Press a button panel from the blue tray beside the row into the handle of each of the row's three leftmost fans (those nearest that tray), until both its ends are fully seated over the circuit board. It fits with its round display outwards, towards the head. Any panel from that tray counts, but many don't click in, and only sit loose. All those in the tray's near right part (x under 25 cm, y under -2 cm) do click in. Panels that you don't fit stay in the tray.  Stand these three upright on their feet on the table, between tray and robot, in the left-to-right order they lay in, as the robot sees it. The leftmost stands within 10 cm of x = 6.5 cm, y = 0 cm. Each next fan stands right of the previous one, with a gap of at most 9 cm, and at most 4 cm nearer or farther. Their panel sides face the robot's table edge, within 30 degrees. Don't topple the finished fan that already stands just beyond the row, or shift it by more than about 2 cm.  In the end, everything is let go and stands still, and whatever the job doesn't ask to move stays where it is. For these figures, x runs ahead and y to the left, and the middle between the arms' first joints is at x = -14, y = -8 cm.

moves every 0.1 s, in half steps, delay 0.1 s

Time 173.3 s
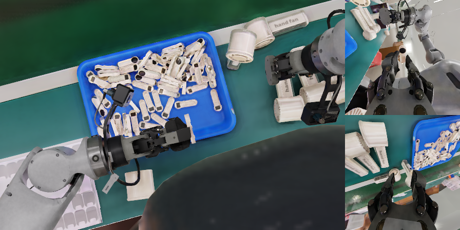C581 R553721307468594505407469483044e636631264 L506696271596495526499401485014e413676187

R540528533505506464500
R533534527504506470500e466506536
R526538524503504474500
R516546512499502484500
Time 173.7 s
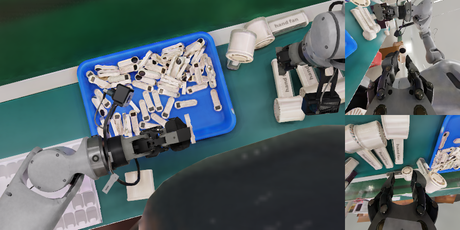C581 R562727314491599510401493487044e630631271 L506696271596495526499401485014e413676187

R507544506500500492500
R506540501499502494500
R502532498
R502526498
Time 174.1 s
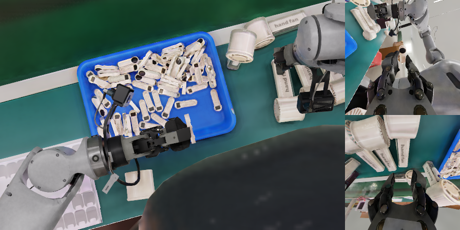C581 R563734316498599511401499488044e625634275 L506696271596495526499401485014e413676187

R500522500
R500518500
R500516498e490494508
R500518498e490492510
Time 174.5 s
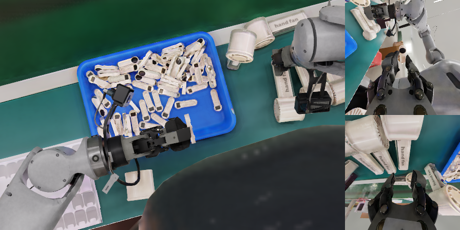C581 R563738316498599510401499489044e624635276 L506696271596495526499401485014e413676187

R502516502
R502510502
R500506498
R501504496
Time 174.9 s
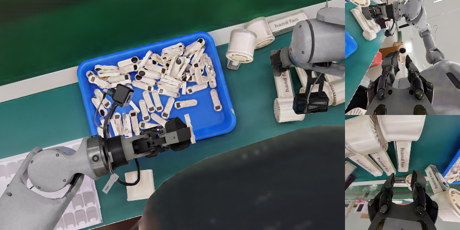C581 R563740316498599511401499489044e622635277 L506696271596495526499401485014e413676187

R501504496
R503502496
R503502496
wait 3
R500524500
R498540502
R498534502
R497526504
